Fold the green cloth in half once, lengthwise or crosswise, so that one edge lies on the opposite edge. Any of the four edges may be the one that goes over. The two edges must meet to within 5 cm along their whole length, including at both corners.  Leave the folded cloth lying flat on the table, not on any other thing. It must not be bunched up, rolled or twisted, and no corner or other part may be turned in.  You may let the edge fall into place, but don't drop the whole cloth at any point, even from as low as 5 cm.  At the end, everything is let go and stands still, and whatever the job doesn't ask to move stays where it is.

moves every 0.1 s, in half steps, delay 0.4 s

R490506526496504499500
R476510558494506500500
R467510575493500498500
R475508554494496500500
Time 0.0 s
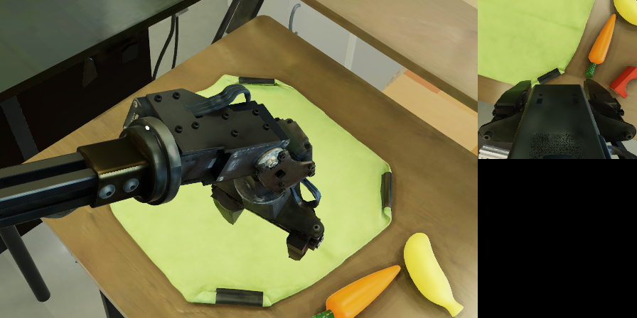C552 R506615323510597521416497555056

R475512552494496500493
R473516561491504499493
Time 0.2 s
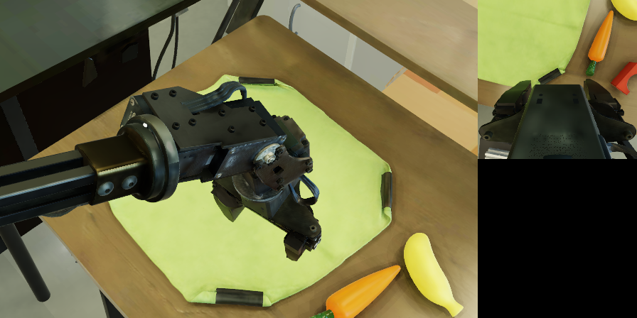C552 R505616326512598519421498561056

R465520574489502499500
R471516553492496502500
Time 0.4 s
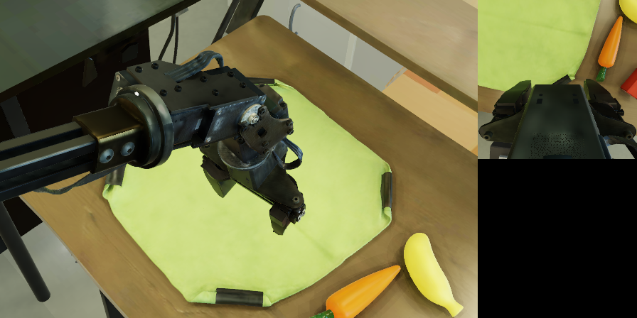C552 R503617332512598516421499561056

R471518549492496502500
R472520557490504501500
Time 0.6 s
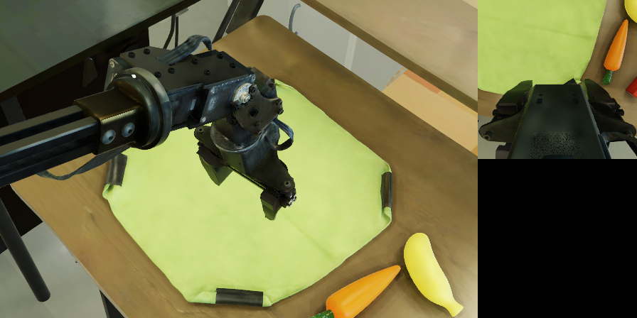C552 R502617337514598514424502565050

R465524570487502500500
R470520545490498501500
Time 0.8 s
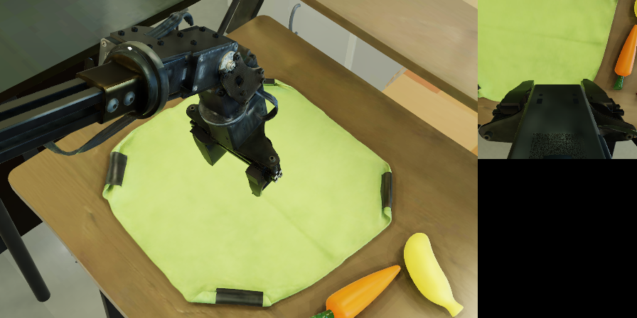C552 R499619343514598512424503565050

R472522545492498501493
R471524555490504501493
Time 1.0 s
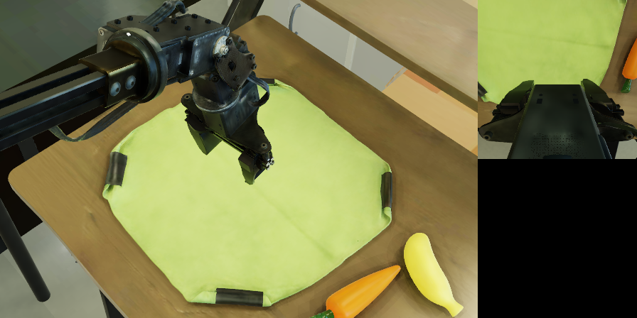C552 R499620347514598510426504567050

R466532565488504502500
R472524543490500501500
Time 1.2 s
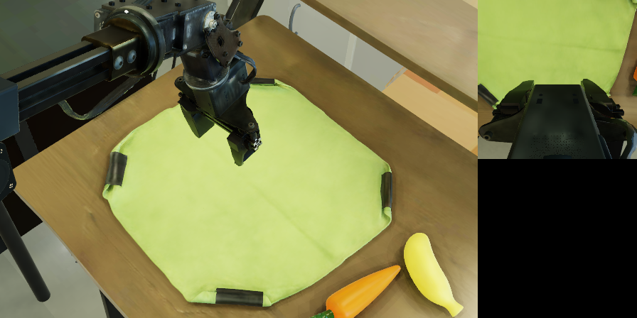C552 R495622354514599506427507568050

R472526543492500501500
R473530553489504499500
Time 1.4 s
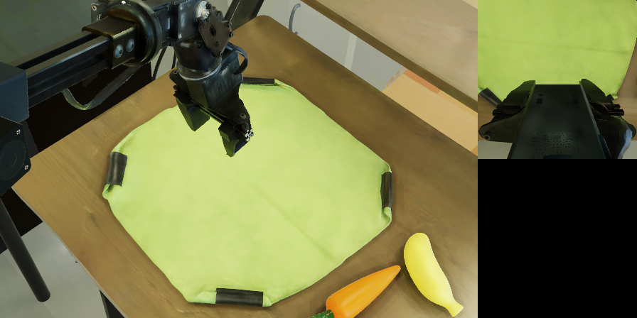C552 R494623358515599504430508571044

R467538563487504500500
R470532539490500501500
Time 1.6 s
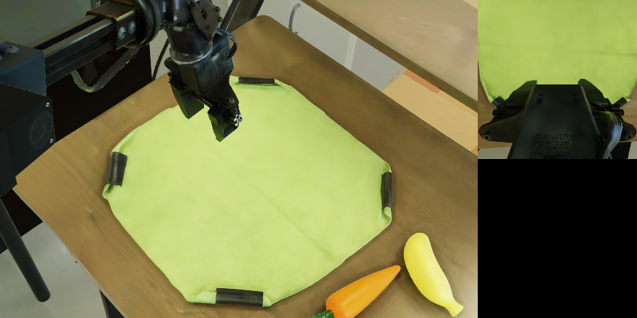C552 R492626364514599500430510571044

R474532538492500501493
R473536548489504499493
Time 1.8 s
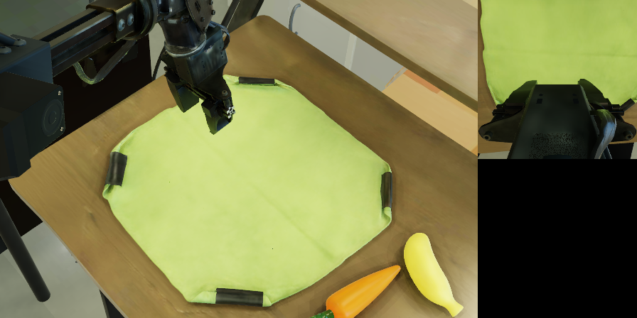C552 R491627368515599498433512574044

R473542553487504500500
R473540534490500501500
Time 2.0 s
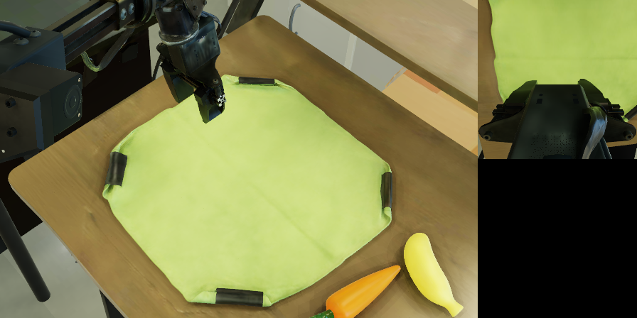C552 R489630372515599495434514574044

R477534526492500501500
R483528524492502501500
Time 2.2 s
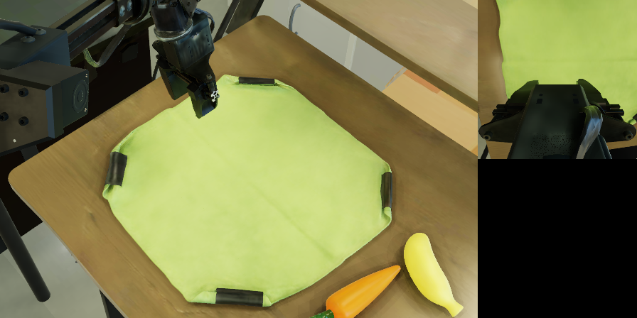C552 R487633378515599493437516576037

R483528524494502500500
R483528518494500500500
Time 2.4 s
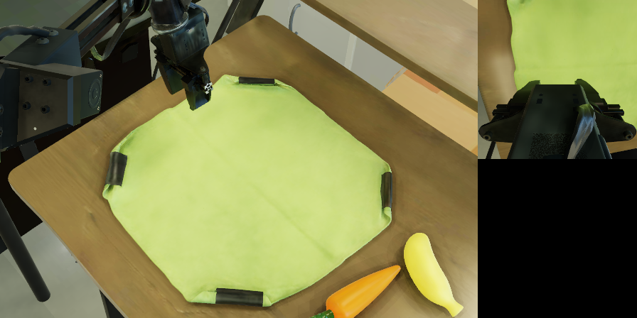C552 R485637382515598489437518576037

R484522516494500500500
R485516511
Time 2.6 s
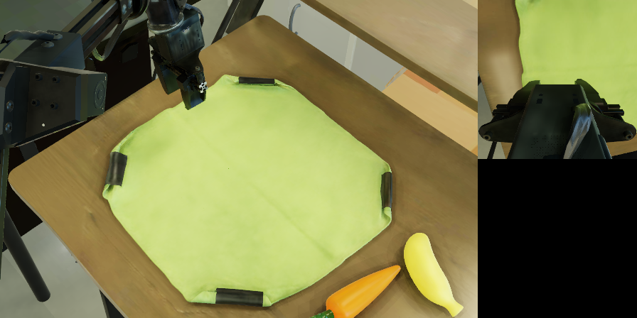C552 R484639385515598487439519577037

R487516511496498499500
R486516509494500500500
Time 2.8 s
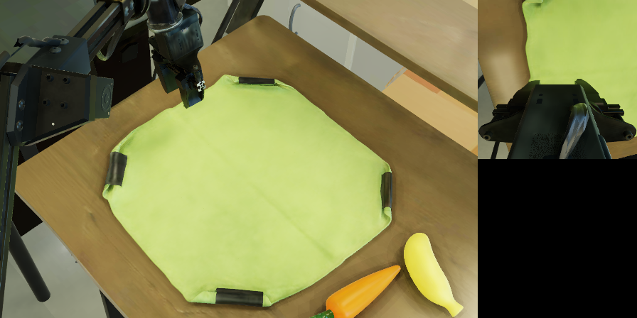C552 R483641387515598486440520577037

R486514509
R487514511
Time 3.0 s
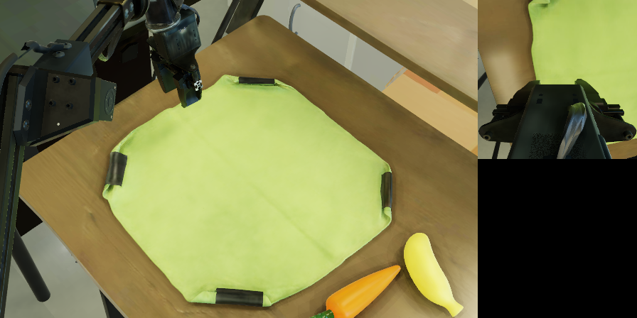C552 R483642388515598485441521578037

R487512506
R490508501
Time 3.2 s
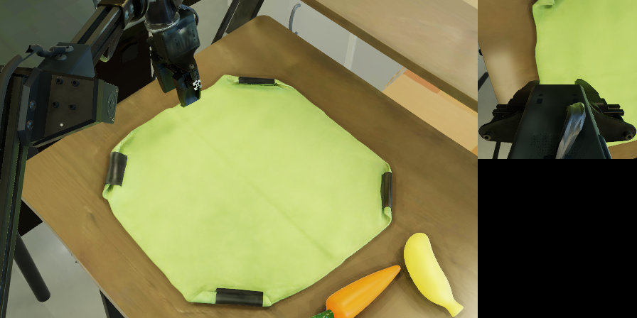C552 R482643389515598484441522578037

R491502499
R491502499
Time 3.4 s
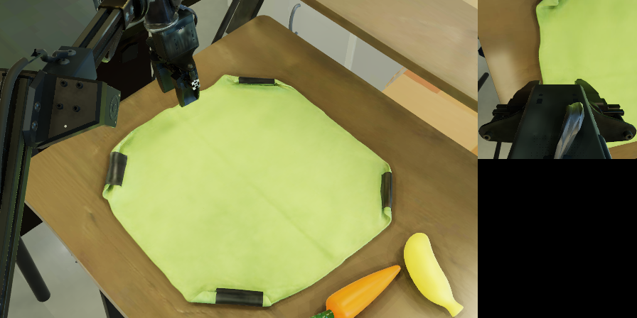C552 R482644390515597483442522578037

R492502501
R492502501
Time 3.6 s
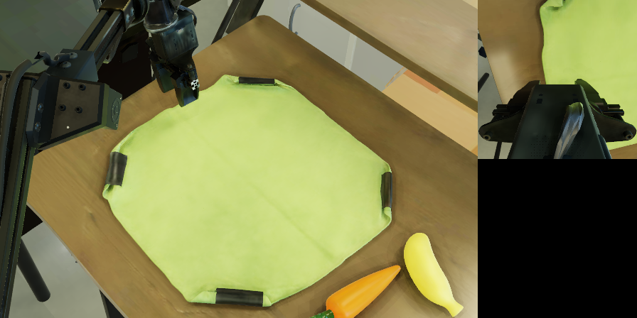C552 R482645390515597483441522578037

R491502499
R491502499
R491504499
R491502499
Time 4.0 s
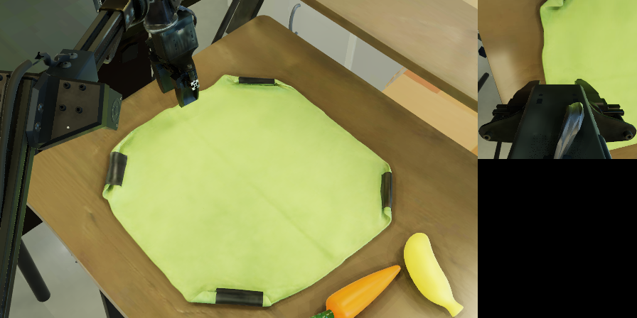C552 R482645391515597483441522578037

R491502499
R491502499
R491504499
R492502501
R491502499
R491504499
R491502499
R491504499
R491502499
R485518492496496501500
R481534487496494501500
R484536490
R488530495
R491516499500498500463
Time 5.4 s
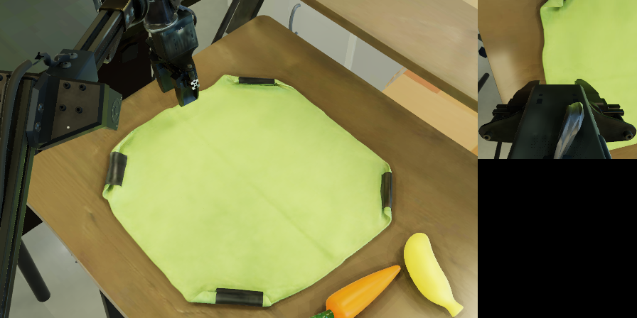C552 R482645390515597483441523578037

R493508498498498501463
R493508498498498501478
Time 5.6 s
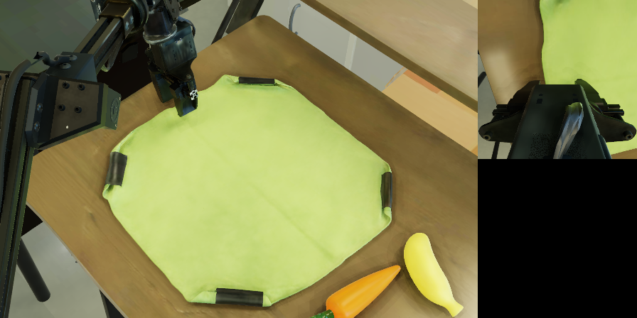C552 R481650389515597482440523577037

R493506498498498501492
R491506499498498501492
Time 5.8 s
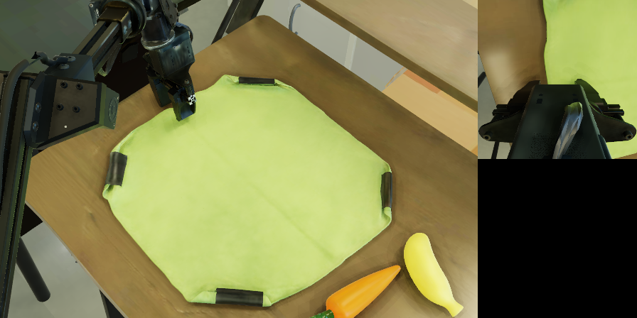C552 R481651389515597483440523577022

R493506498498498501492
R493460498
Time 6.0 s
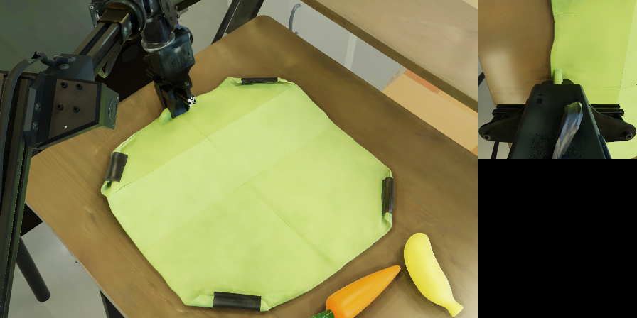C552 R481651389515597483440523577009

R492416501
R500390494504498505492
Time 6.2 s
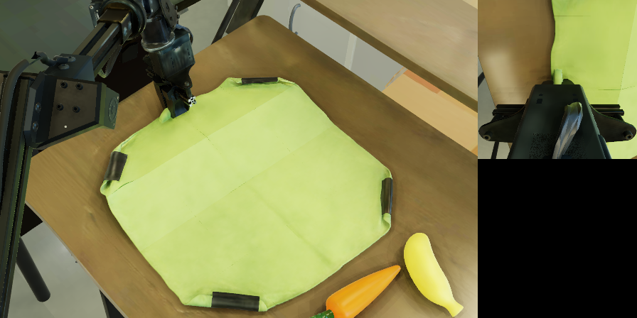C552 R481651389515597483440523577009

R508372491515496508492
R506412492512498505492
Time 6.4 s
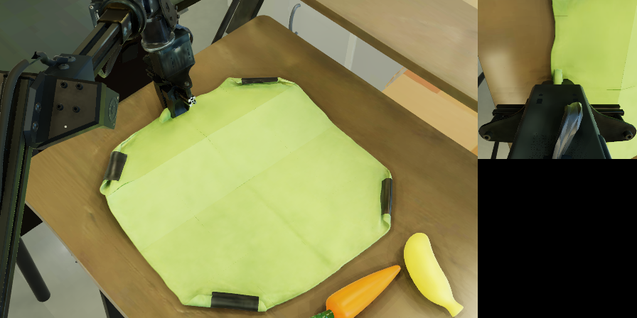C552 R480651388515597481440524577009

R503464495
R501492496
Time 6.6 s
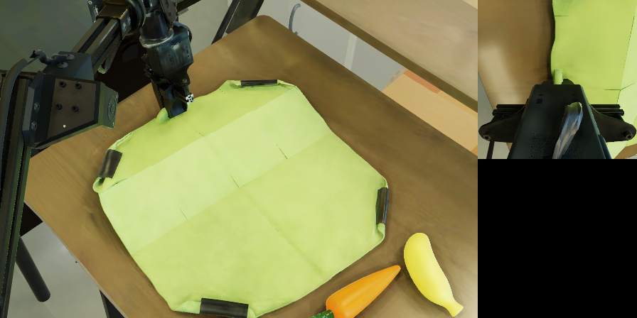C552 R480643387514597479440525576009

R499500496
R498500494
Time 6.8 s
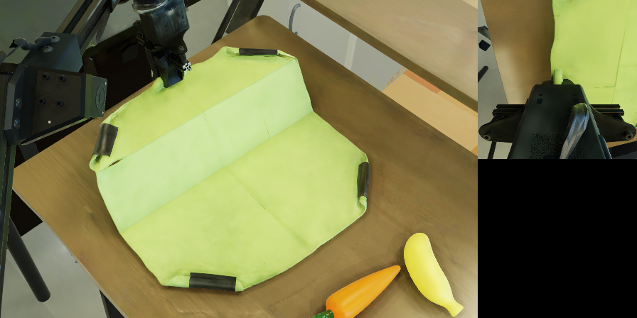C552 R480630388514598487439519577009

R498500494
R497500497
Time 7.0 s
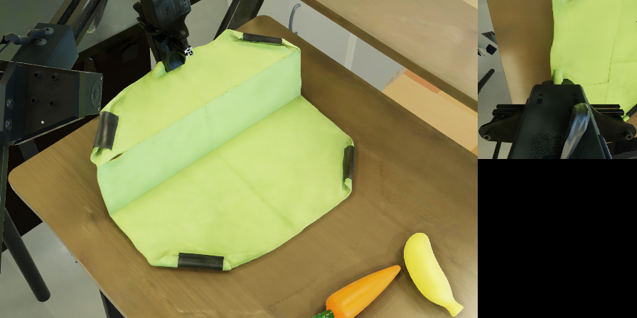C552 R481629388515598488439518577009

R497500497
R499500496
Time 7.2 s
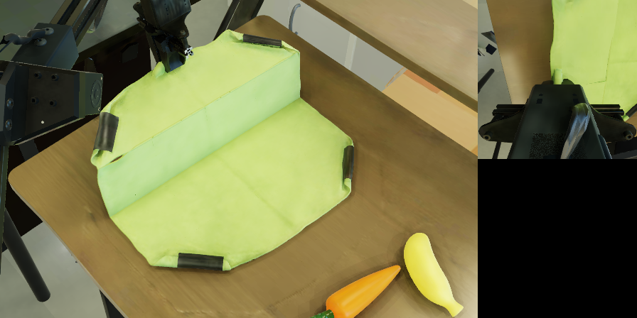C552 R481629388515598488439519577009

R497500497
R497500497
R497500497
R497498497
R506458486510498512492
R517418476521498521492
R538408461528504521492
R555408455533506519492
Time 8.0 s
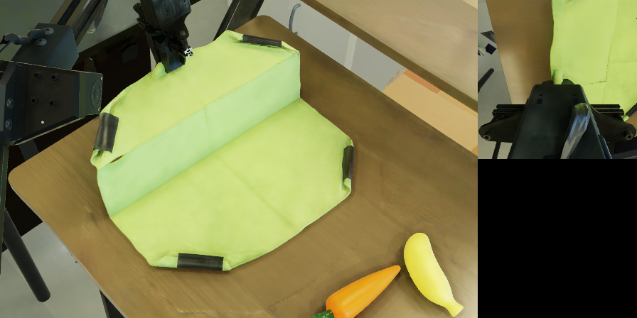C552 R481629387514598487439519577009

R558440446529506520492
R556464445529504518492
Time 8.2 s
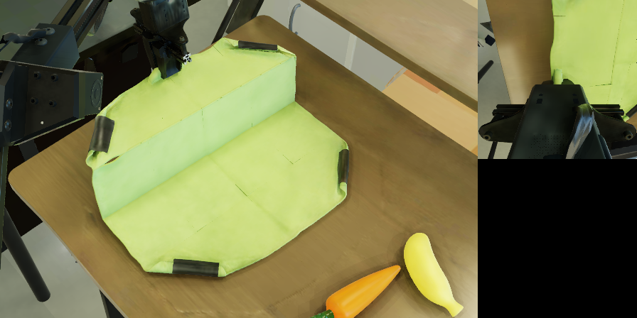C552 R480626384505599488435512575009

R542478459518504511492
R541488458519506513492
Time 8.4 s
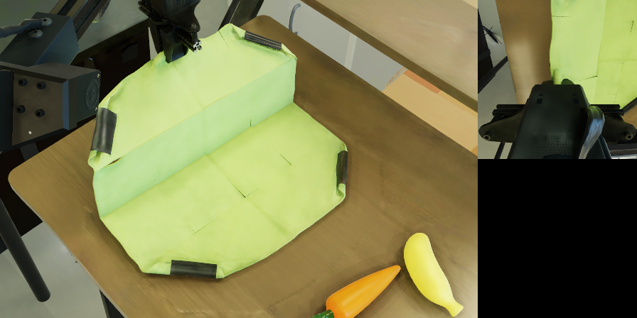C552 R483619382500600498436502576009

R542498453527502519492
R534498462516504510492
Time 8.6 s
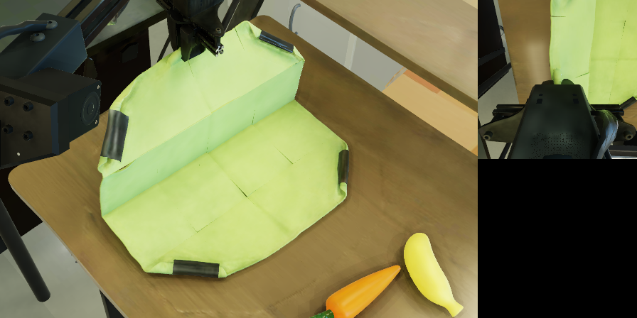C552 R489614375490599509436486576009

R540500462516508510492
R538510461526502517492
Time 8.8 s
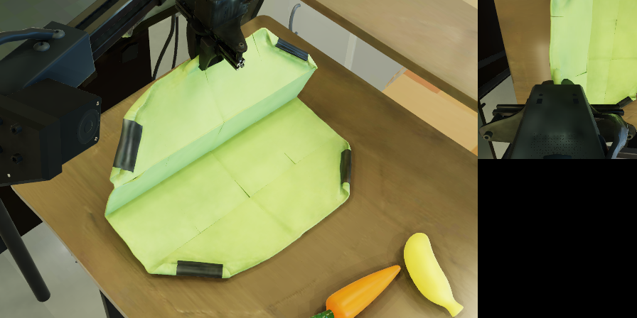C552 R492613372485598515437478575009

R540518454528504521492
R551520448526508521492
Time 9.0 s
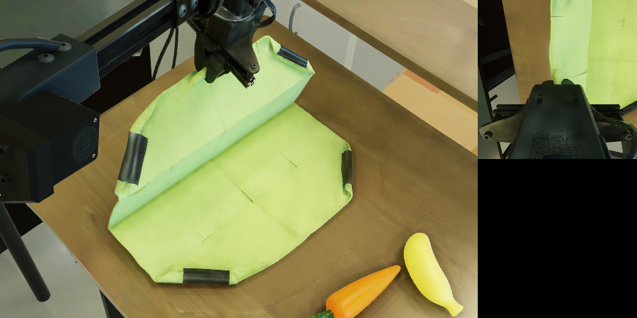C552 R497614367480596521440471575009

R548524453526508521492
R543528457526508521492
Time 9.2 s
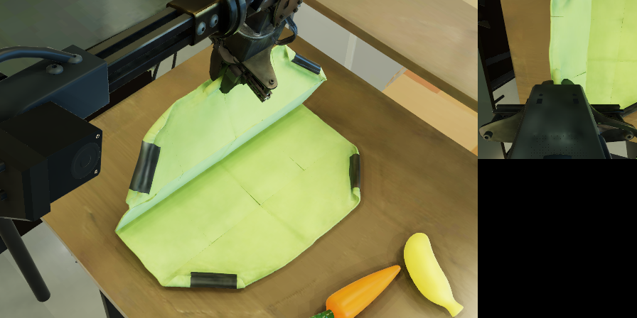C552 R497615365472592529440460569009

R535532459524506524492
R530538461523504526492
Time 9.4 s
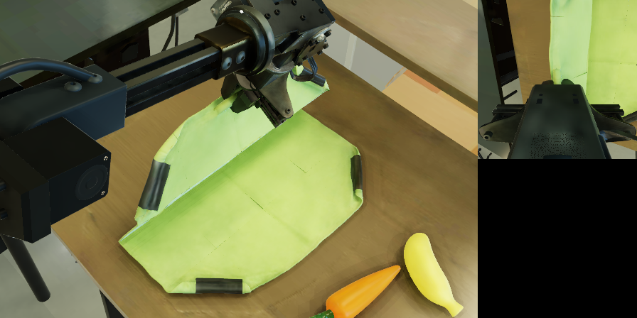C552 R502617360466586538444449565009

R525540467523504526492
R524536471523504526492
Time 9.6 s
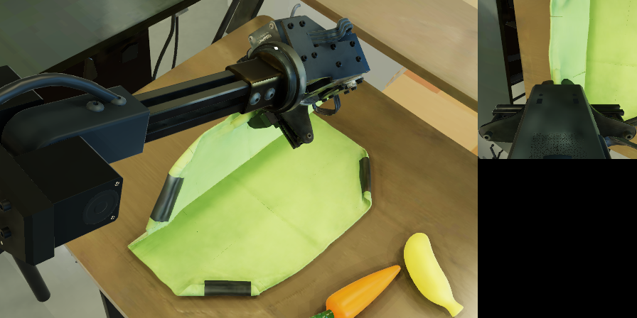C552 R506617357462579548447439559009

R521534472523502526492
R521532474525502526492
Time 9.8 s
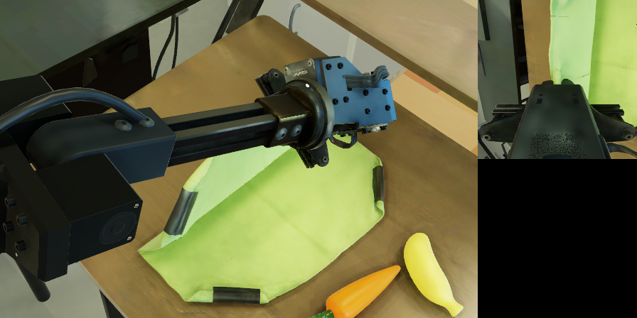C552 R508620353456571555453429553009

R518530477525504526492
R517526480522504524492
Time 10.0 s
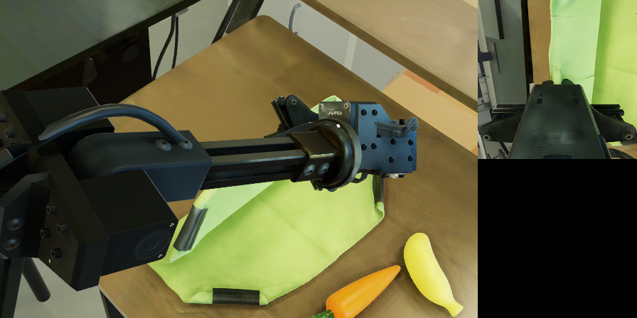C552 R511623351450562561459421546009

R512518486514502517492
R511514488512500513492
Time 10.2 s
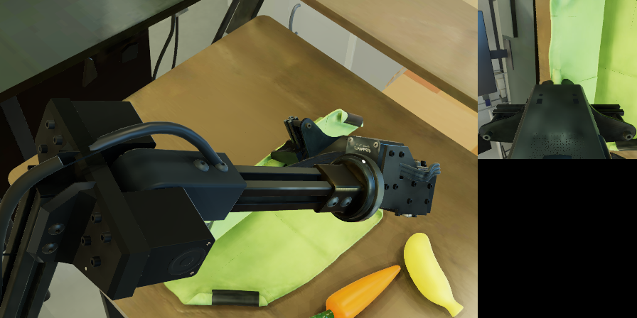C552 R512625349444551566466414538009

R510510491516500512492
R510512491515502514492
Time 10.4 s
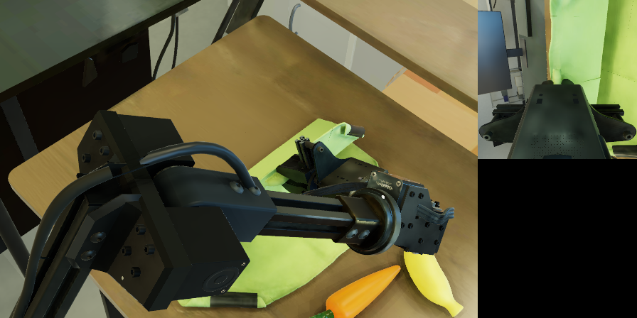C552 R513628347441540570474408531009

R510510493509502510492
R510510493512502511492
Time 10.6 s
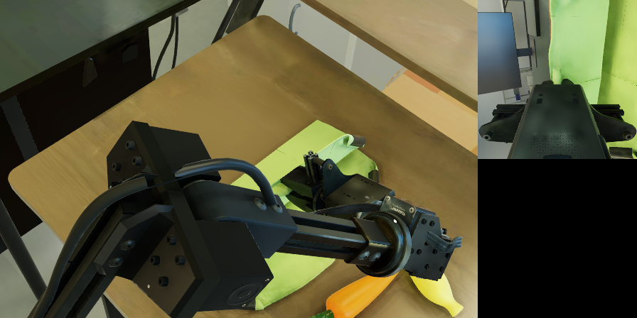C552 R514629346439535571478406527009

R510508491519500515492
R512510490517502515492
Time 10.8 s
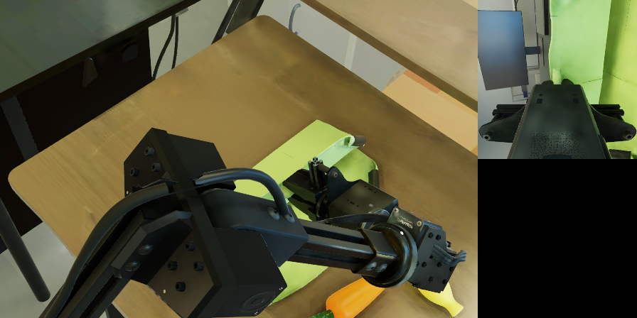C552 R514630345438528573483404522009

R508510493509502510492
R503506497
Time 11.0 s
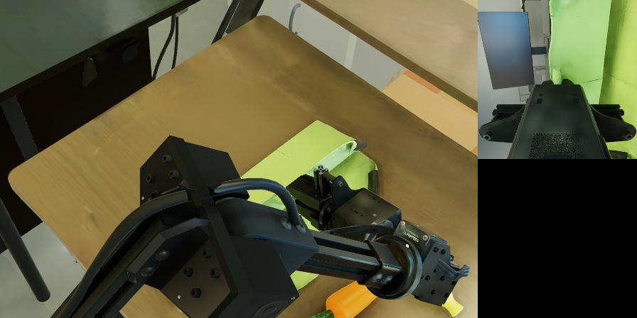C552 R515630344437523574486403518009

hold
hold
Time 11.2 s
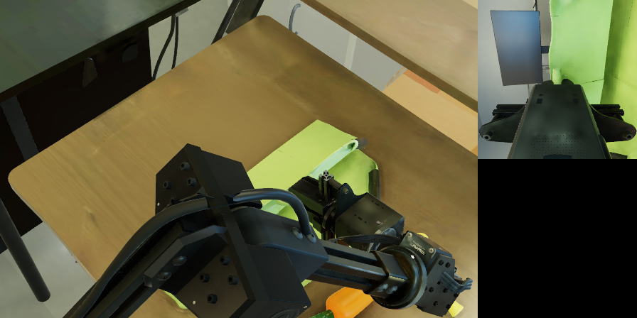C552 R516631343436514575492401512009

hold
R502500499500500500525
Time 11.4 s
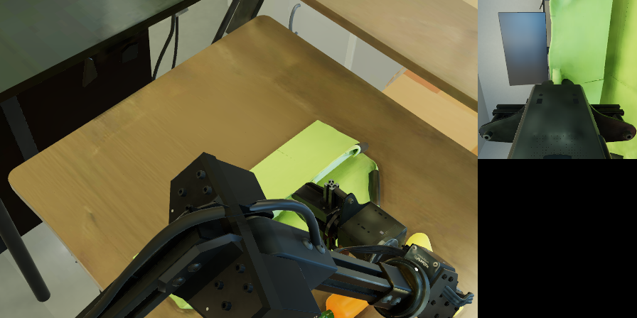C552 R516631343436513576493401511009

R503500501500500500525
R502500499500500500519
hold
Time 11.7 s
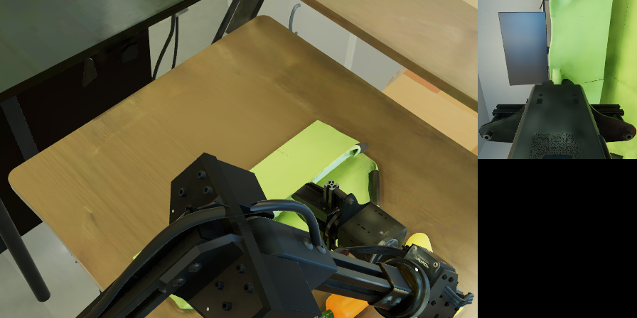C552 R516631343436513576493401511009

hold
hold
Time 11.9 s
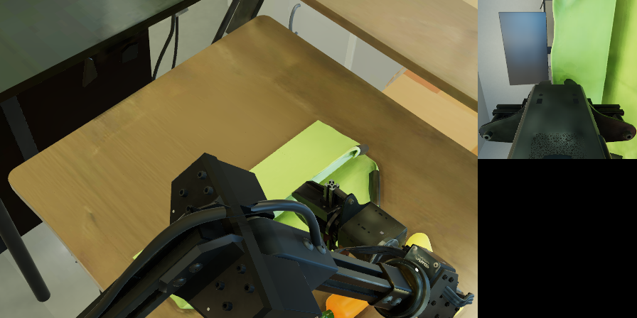C552 R516631343436513576493401510022

hold
R518492477491500492511
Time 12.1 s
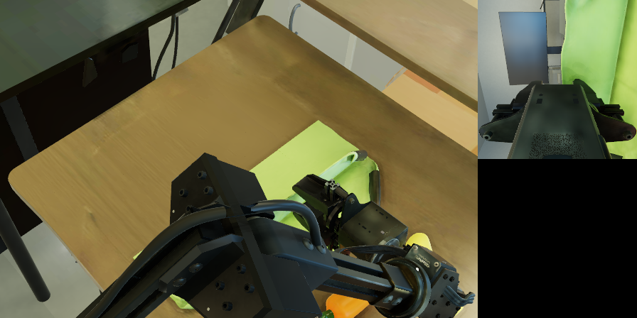C552 R516631343436513576493401510033

R535480457483500485511
R543472451482502483506
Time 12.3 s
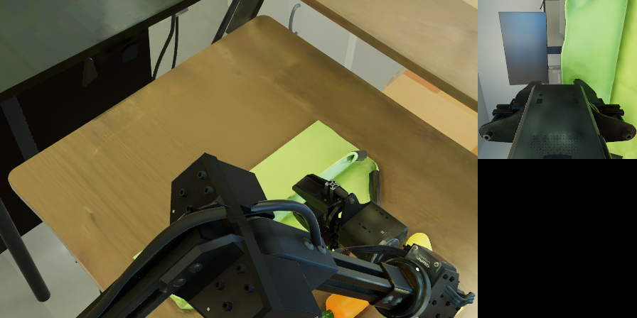C552 R516631343436513576493401510033

R551450444478504478513
R555428436473502473512
